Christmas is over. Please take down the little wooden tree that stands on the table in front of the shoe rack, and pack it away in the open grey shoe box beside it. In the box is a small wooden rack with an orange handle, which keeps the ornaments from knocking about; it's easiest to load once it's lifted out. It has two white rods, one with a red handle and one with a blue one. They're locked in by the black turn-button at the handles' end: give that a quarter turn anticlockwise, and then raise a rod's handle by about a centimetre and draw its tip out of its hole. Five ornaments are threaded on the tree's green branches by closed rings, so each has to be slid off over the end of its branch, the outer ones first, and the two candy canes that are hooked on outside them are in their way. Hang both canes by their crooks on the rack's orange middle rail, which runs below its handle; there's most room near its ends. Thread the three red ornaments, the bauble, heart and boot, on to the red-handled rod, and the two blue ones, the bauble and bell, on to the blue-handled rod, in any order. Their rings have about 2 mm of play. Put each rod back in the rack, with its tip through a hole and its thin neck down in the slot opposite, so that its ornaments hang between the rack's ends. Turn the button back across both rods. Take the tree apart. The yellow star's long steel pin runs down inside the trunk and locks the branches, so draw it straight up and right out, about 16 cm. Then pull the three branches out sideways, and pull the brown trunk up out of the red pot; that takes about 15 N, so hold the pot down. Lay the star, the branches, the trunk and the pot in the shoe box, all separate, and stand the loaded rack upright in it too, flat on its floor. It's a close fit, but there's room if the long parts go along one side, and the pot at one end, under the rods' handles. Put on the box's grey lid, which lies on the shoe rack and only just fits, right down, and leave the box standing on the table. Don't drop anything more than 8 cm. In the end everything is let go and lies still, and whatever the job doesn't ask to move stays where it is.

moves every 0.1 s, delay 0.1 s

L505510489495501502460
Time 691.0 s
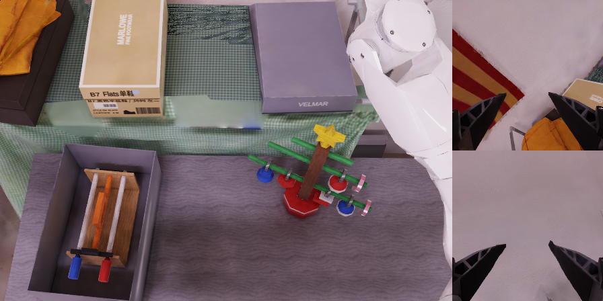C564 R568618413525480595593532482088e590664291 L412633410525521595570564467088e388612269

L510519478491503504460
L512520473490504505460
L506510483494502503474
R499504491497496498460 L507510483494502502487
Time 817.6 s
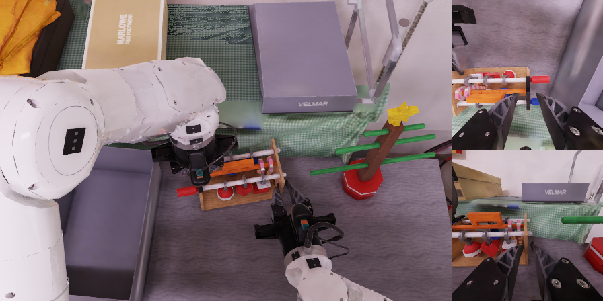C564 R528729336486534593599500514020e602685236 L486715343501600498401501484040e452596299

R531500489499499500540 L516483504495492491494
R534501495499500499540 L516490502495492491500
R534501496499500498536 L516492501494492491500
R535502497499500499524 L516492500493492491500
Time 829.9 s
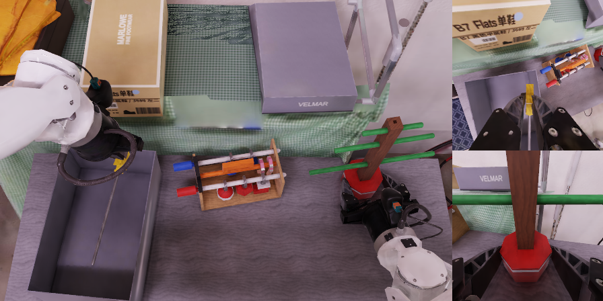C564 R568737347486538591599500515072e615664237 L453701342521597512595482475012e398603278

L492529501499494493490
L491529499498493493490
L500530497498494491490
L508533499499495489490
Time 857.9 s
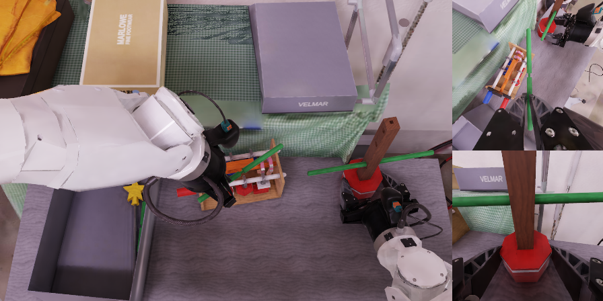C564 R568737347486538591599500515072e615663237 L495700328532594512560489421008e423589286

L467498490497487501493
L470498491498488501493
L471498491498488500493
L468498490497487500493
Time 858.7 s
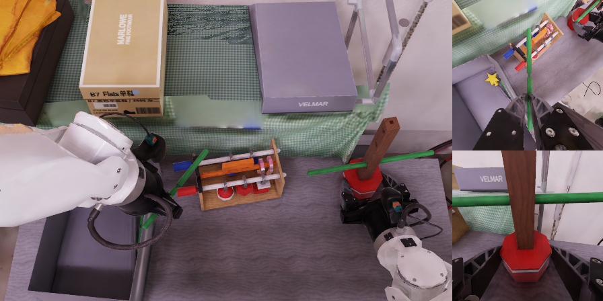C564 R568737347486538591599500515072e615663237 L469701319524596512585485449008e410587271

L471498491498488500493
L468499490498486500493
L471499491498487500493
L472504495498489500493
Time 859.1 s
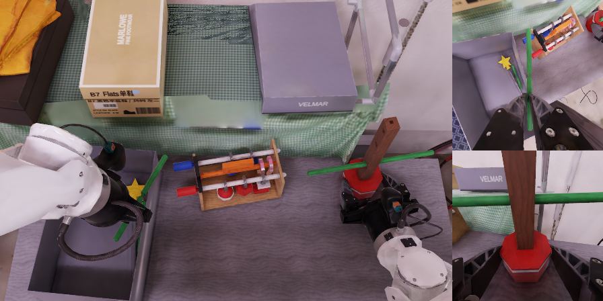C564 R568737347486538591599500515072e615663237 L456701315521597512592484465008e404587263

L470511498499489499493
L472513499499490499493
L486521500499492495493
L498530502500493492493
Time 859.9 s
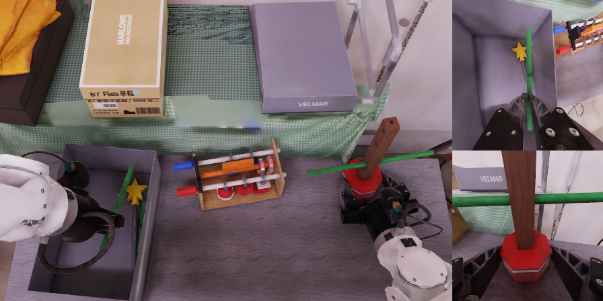C564 R568737347486538591599500515072e615663237 L449719315532594514594470484008e395599266

L508527498498497493493
L507524499499497494493
L506521499499497494493
L505517499499498495493
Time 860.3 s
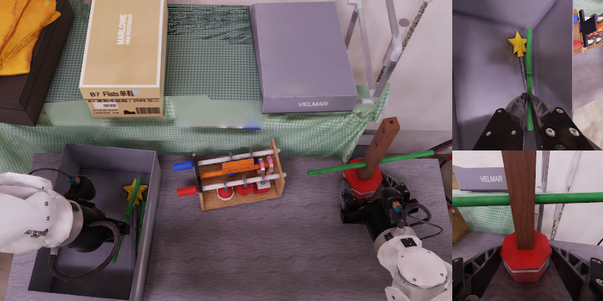C564 R568737347486538591599500515072e615663237 L451729314539591513592462488008e391607271

L503513500500499497493
L503511500
L503509501
L502508501
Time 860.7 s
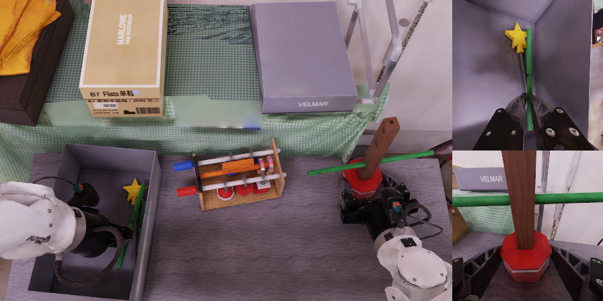C564 R568737347486538591599500515072e615663237 L453733313542590513591459489008e390612273

L501508501
L501508501
L500508501
L499505501
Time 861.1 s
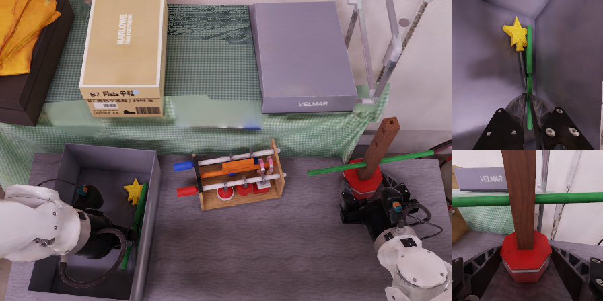C564 R568737347486538591599500515072e615663237 L454736313542590513591459489008e390614275

L499503501
L499501501
L498501501
L498501501
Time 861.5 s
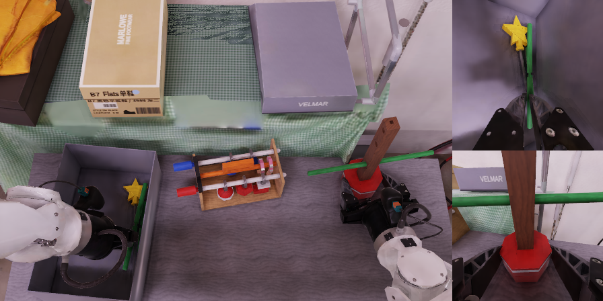C564 R568737347486538591599500515072e615663237 L454736313542590513591459489008e390614276

L498501501
hold
hold
hold
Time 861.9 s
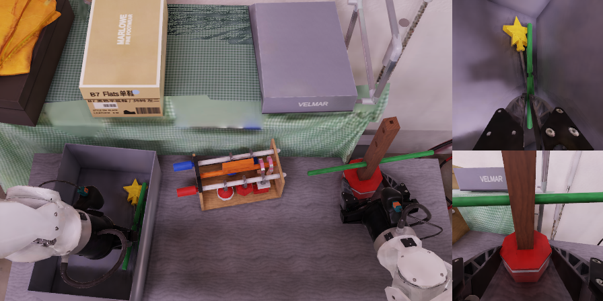C564 R568737347486538591599500515072e615663237 L454736314542590513591459489008e390614276

hold
L500500500499499499514
L500500500499499499512
L501500500500500500509
hold
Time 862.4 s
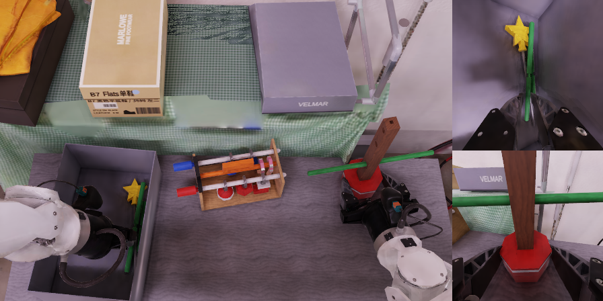C564 R568737347486538591599500515072e615663237 L453737314542590513591459490018e390615276

hold
hold
hold
hold
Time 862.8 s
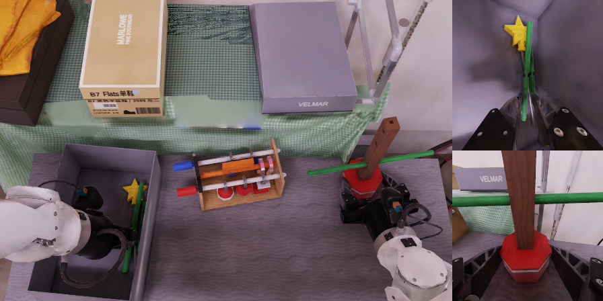C564 R568737347486538591599500515072e615663237 L453737314542590513591459490018e390612274

L496477500500507499500
L492455500499514499500
L489442509502516500500
L487441510503516501500
L497451511504515502500
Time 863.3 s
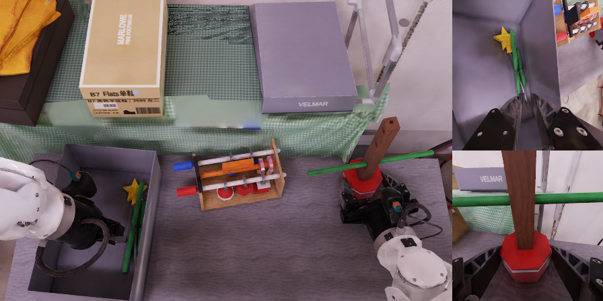C564 R568737347486538591599500515072e615663237 L451717312545589500585457471018e392604268

L507460514505515502500
L522478513505513501510
L530493514506510501510e517491522
L534502510505509501506e520492529
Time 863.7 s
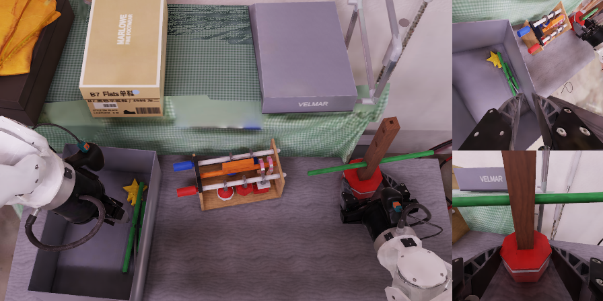C564 R568737347486538591599500515072e615663237 L459707317544590500579461453027e396597268

L520503504502506502500
L520502504502506502500
L528502509504508501500
L535502511504510501500
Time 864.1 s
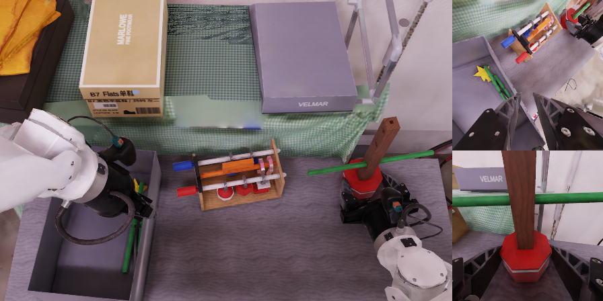C564 R568737347486538591599500515072e615663237 L469707320543590500574465443028e403595276

L520502505502506501500
L520502506503506501500
L528501510504507501500
L535501511505509502500
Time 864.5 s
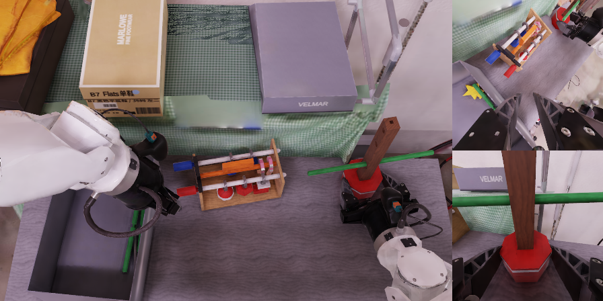C564 R568737347486538591599500515072e615663237 L480707323542591500569468435028e410595283

L521502506503506502500
L521502506503506501500
L528502510504507501500
L535501511505509501500
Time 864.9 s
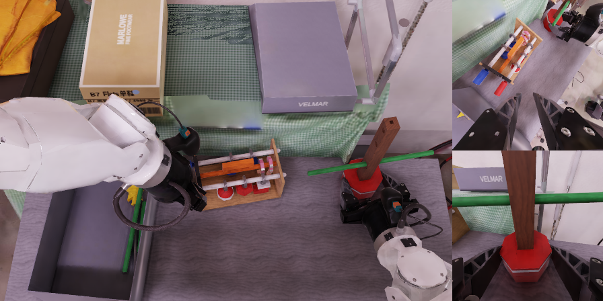C564 R568737347486538591599500515072e615663237 L491708326541591501562473427028e418595290

L521502507503506501500
L521502507503506501500
L529501510504508501500
L536501511505509501500
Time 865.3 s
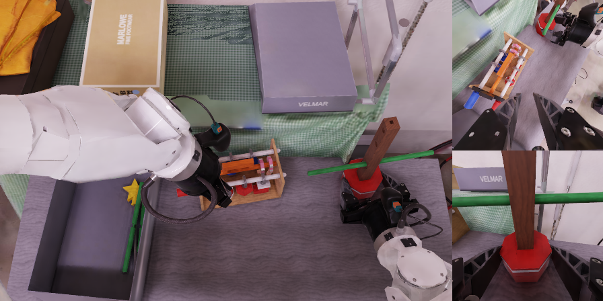C564 R568737347486538591599500515072e615663237 L502708329540591501555477420028e427596295

L522502507503506501500
L522502507503506501500
L528501510504507501500
L536501511505509501500
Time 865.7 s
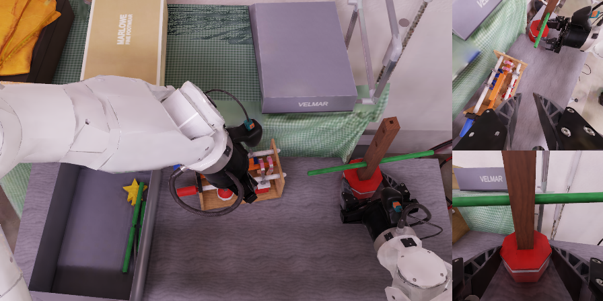C564 R568737347486538591599500515072e615663237 L512708332540592503547482414028e436597298

L522501506503506501500
L522501506503506501500e523502505
L528501510504508502500
L536501512505510502500
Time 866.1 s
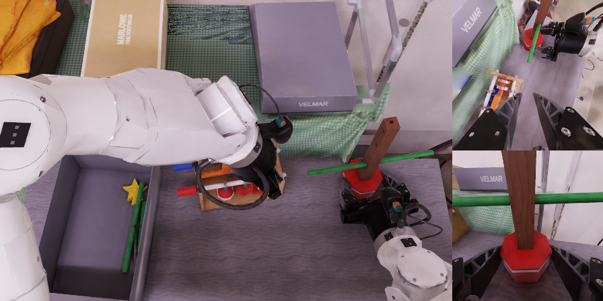C564 R568737347486538591599500515072e615663237 L523708335539592503538487409028e445599301

L522502506503506501500
L522502506503505501500
L529501510504507501500
L534501510504509501500
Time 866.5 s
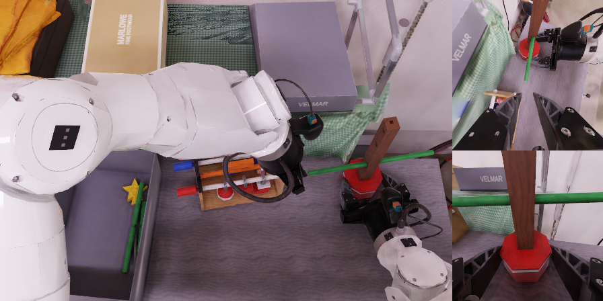C564 R568737347486538591599500515072e615663237 L534708338538592504529492405028e455601302

L522502506503506501500
L518501505503505500500
L517501506503505500500
L517501506502504501500
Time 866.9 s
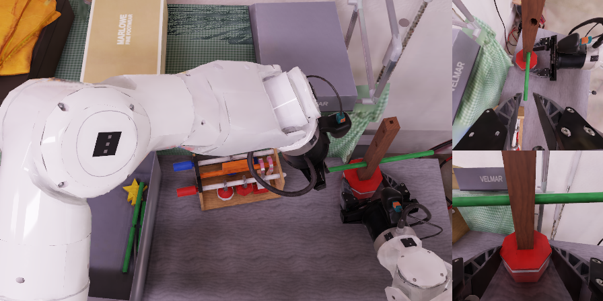C564 R568737347486538591599500515072e615663237 L543709340538592505521496402028e462604303

L514501504502503501500
L512500504502503500500
L509500503
L508500503501502500500
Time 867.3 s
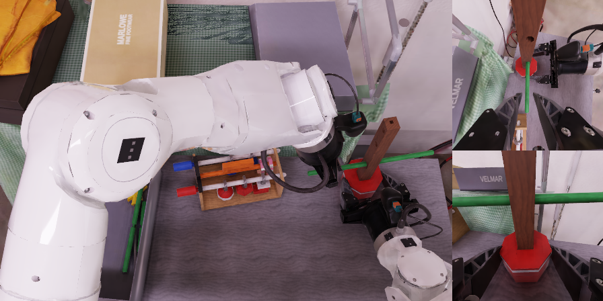C564 R568737347486538591599500515072e615663237 L547709342538592505518498402028e467607303

L508500502
L507500503501502501500e501508504
L507500503e500509505
L505500502
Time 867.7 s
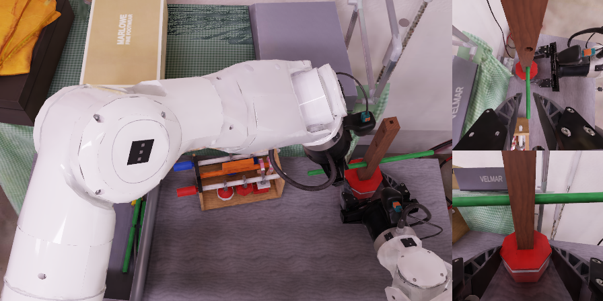C564 R568737347486538591599500515072e615663237 L551709342537593505515500401028e468608304

L501500502
hold
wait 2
L503509501
L507519502501500500500
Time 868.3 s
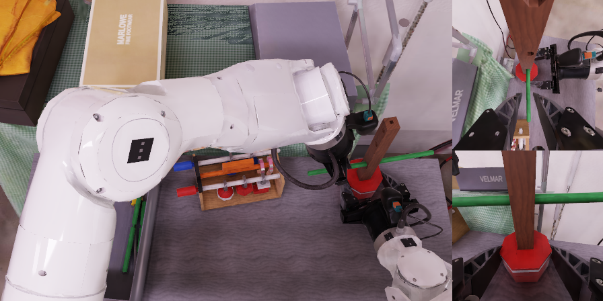C564 R568737347486538591599500515072e615663237 L551710343538592506515500401028e469611305

L508522501
L507520500
L504511501501500500472e501513505
L502505500500500500472e498507503
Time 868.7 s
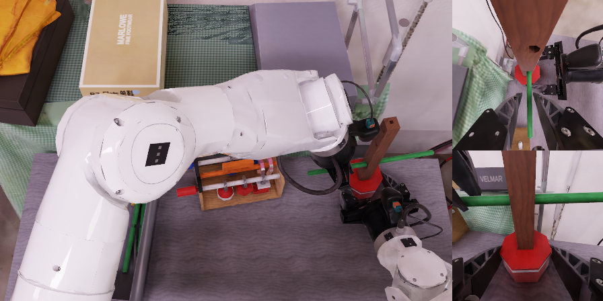C564 R568737347486538591599500515072e615663237 L554717343537593507515502401016e471615306

L501500499499500500485
L499500501500500500493
L499500500500500500493
L500500500500500500493
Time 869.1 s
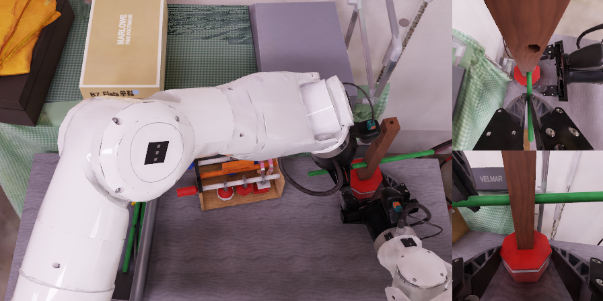C564 R568737347486538591599500515072e615663237 L554717343537593506515501401008e470616307

L499500501
hold
L498501500501500498493
L496503500501500495493
L486503498500500496493
L478502497
L470501495
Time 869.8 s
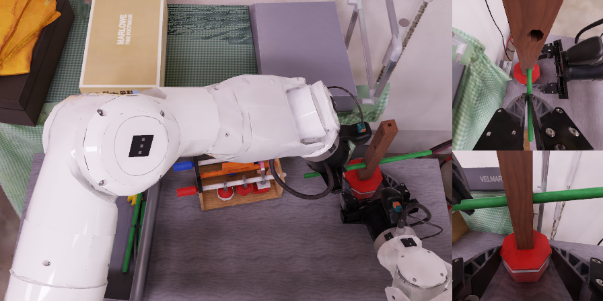C564 R568737347486538591599500515072e615663237 L550718342542590506514500401008e465615308

L464501494
L462501494
L463500494
L463500494
